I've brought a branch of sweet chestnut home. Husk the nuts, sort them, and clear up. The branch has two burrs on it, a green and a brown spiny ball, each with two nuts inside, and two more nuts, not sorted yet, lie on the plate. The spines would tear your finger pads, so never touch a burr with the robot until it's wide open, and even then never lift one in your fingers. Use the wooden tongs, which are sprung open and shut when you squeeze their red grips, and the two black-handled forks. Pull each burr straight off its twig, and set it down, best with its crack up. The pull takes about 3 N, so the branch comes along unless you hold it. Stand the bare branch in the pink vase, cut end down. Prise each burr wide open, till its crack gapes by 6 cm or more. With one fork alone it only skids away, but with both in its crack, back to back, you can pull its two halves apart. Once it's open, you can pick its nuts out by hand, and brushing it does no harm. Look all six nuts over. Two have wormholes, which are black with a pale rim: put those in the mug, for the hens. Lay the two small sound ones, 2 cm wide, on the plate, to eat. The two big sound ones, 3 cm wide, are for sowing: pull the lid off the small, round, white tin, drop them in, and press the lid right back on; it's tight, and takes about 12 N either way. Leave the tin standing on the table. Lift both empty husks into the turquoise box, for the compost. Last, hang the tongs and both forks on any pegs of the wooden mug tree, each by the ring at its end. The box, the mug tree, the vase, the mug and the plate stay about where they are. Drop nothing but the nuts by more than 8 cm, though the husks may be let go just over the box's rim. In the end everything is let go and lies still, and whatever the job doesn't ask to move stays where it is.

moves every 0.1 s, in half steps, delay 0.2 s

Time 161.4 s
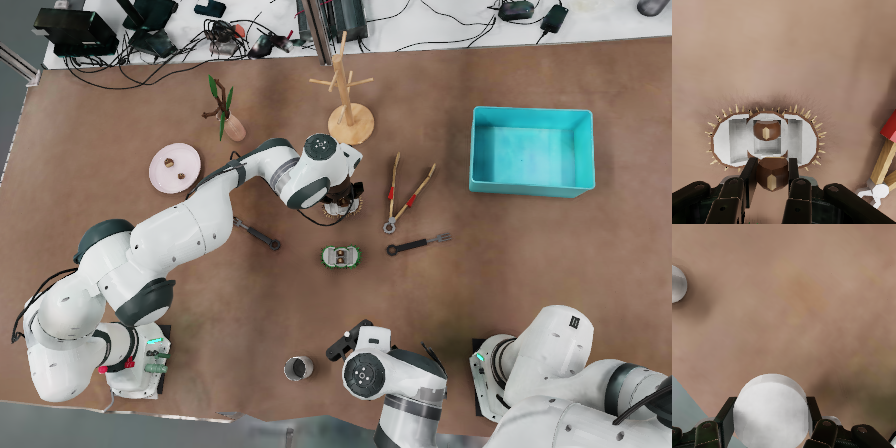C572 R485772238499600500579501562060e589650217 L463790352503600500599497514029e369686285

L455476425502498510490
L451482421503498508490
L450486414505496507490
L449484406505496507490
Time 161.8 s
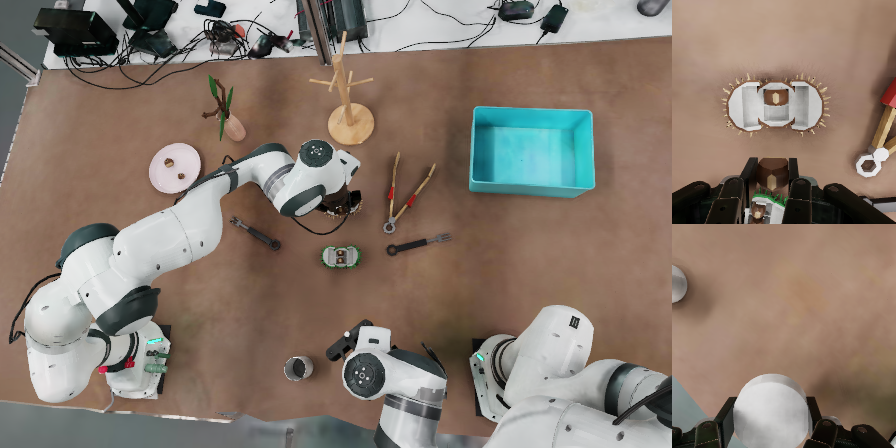C572 R485772238499600500579501562060e589650217 L461785341502600498599498512029e365678279

L448482404506496505490
L448482404506496505490
L456484432507496504490
L456484432505496503490
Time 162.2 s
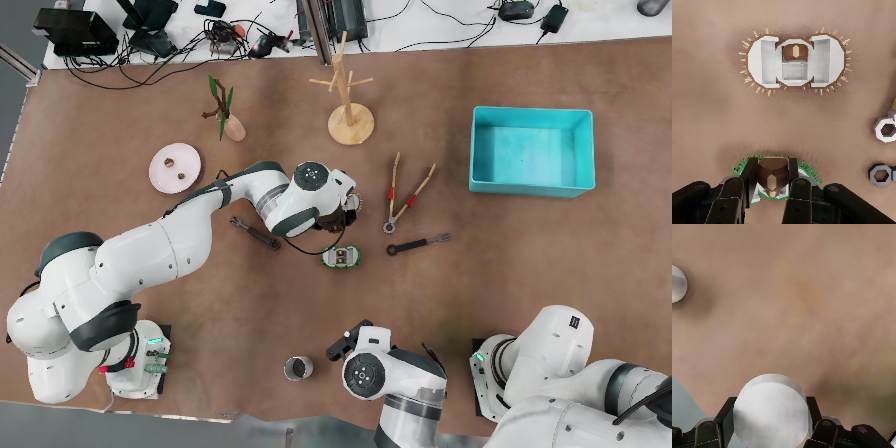C572 R485772238499600500579501562060e589650217 L457783326501600498599500512029e361671273

L457486431505496503490
L455486421505496503490
L462486438507496504490
L464484434507496504490
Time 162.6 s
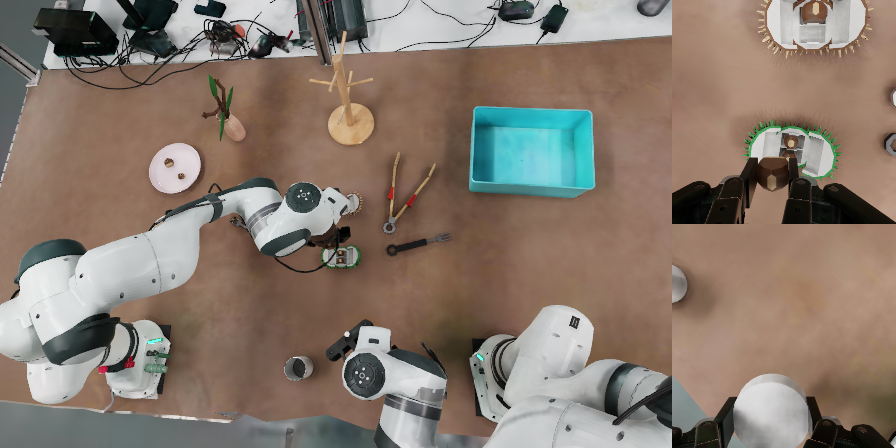C572 R485772238499600500579501562060e589650217 L453782315500600497599500512029e357665269

L463484432508496502490
L461484422506496501490
L466486440506496501490
L464484439506496501490
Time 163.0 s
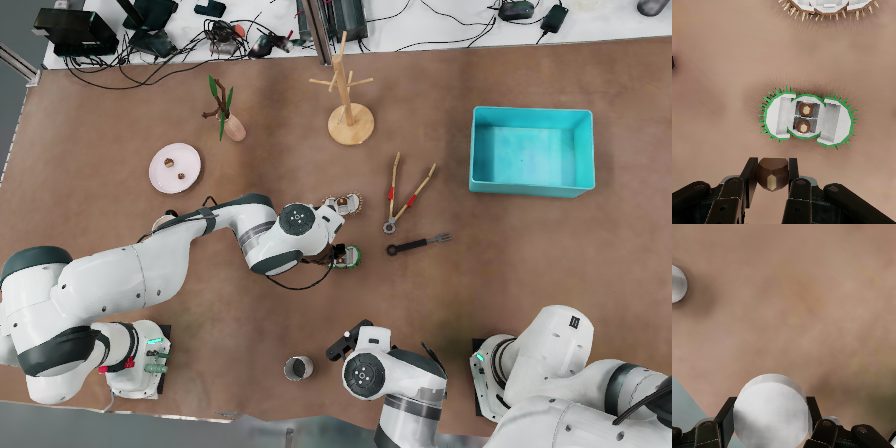C572 R485772238499600500579501562060e589650217 L451781305500600498599500512029e353661265

L463484436508496502490
L462484424508496502490
L469486442506496501490
L468484439506496501490
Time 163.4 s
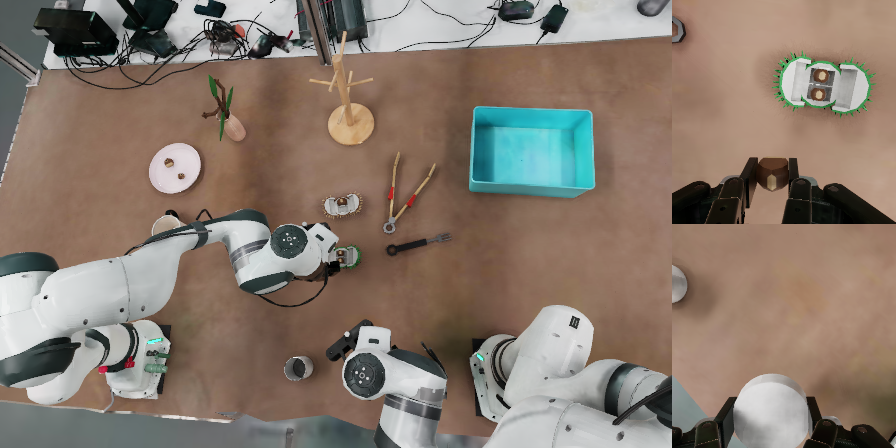C572 R485772238499600500579501562060e589650217 L447780294500600498599501512029e348657262

L468484436506496501490
L465484428506496501490
L472486445506496501490
L472486441507496499490
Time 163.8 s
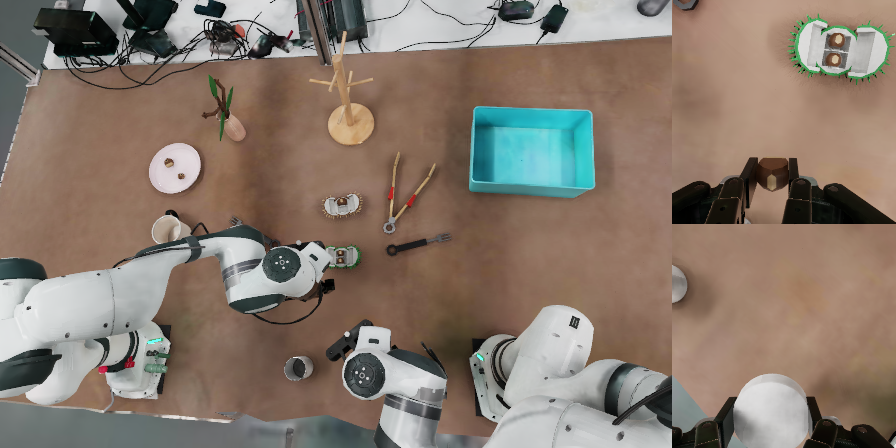C572 R485772238499600500579501562060e589650217 L444779281499600497599501512029e343654258

L471486438507496499490
L468486427507496499490
L472486445507496499490
L473486443507496499490
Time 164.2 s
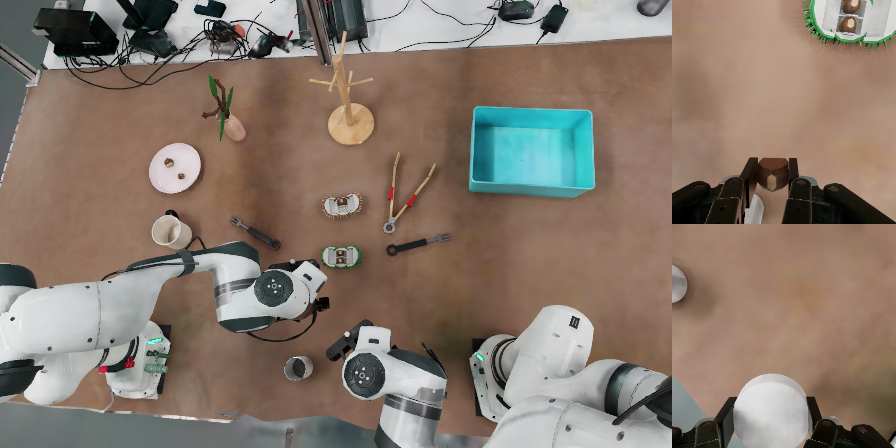C572 R485772238499600500579501562060e589650217 L441778271499600497599501512029e340652256

L473484439507496499490
L471484429507496499490
L476486445507496499490
L476486442507496499490
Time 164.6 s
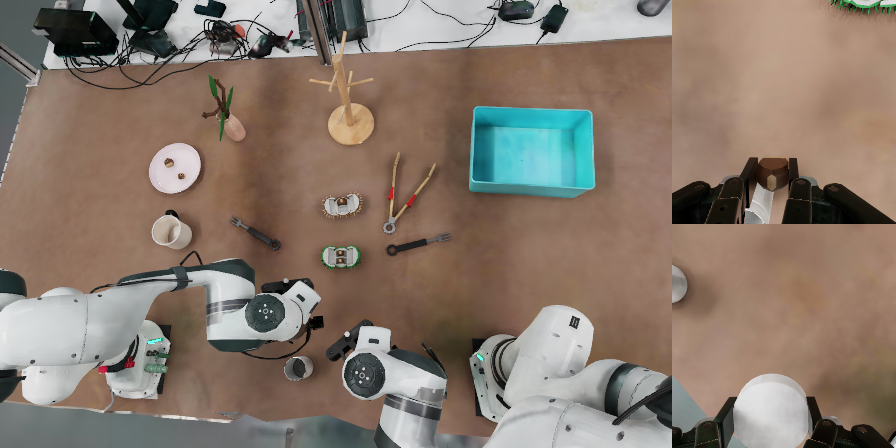C572 R485772238499600500579501562060e589650217 L438777260499600497599501512029e336650254

L475488440507496499490
L474488433507496499490
L480490451507496499490
L482496457507496499490
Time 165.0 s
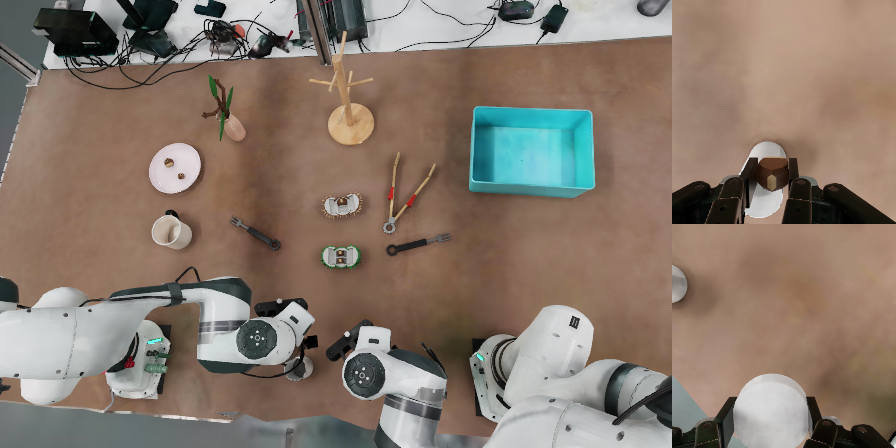C572 R485772238499600500579501562060e589650217 L434776247499600497599502512029e332648251

L483504467507496499490
L486508470507496499490
L490508477505496498490
L494512486505496498490
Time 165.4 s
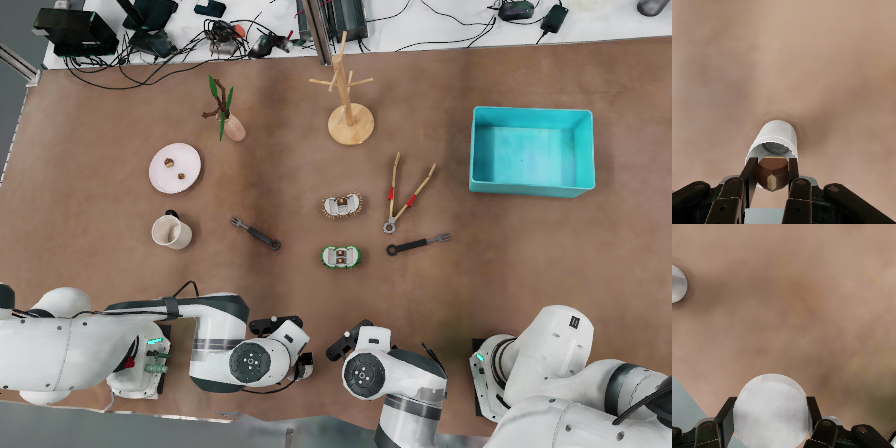C572 R485772238499600500579501562060e589650217 L432776240498600498599502512029e331648250

L496514495506496496490
L498518499505496498490
L499520502507496499490
L502520501507496499490
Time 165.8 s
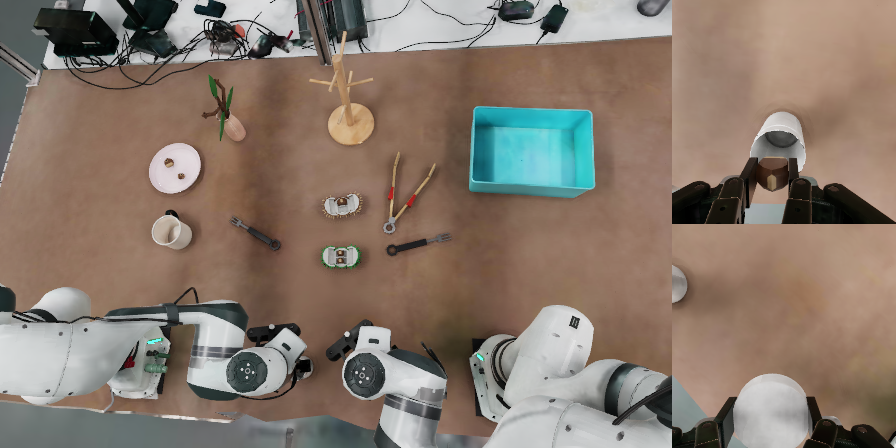C572 R485772238499600500579501562060e589650217 L430778237499600498599502512029e331648249

L504522500507496499490
L506524501505496498490
L506518501505496498490
L507512504504496500490
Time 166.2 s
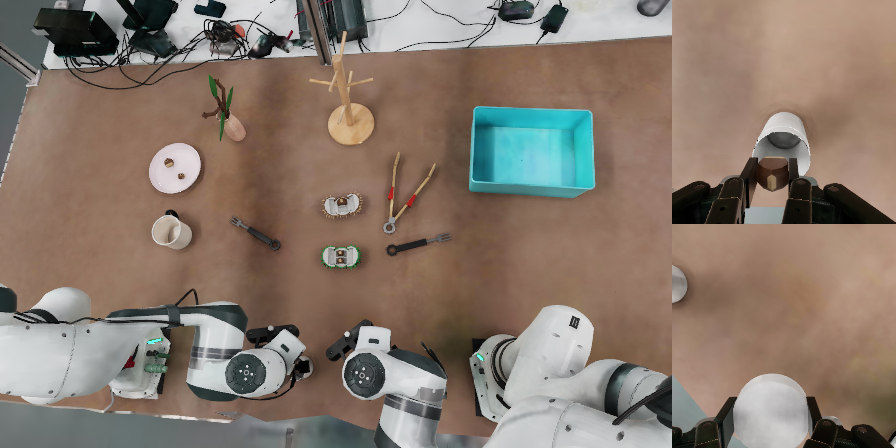C572 R485772238499600500579501562060e589650217 L429780236499600498599501512029e331648249

L507508504506496501490
L507504504504496500490
L508504502504496500490
L508504502504496500490
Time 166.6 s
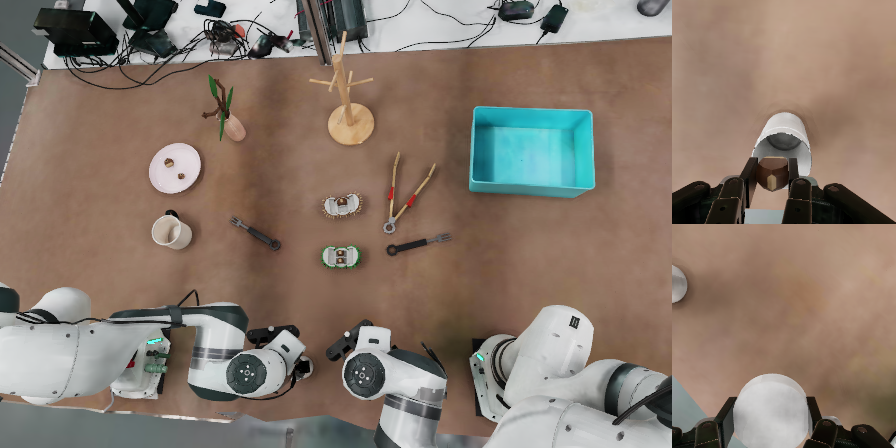C572 R485772238499600500579501562060e589650217 L429782236499600498599501512029e332648249

L508504502504496500490
L508504502504496500490
L508504502504496500490
L507504504504498500490
L508502502
L508502502
L510500503
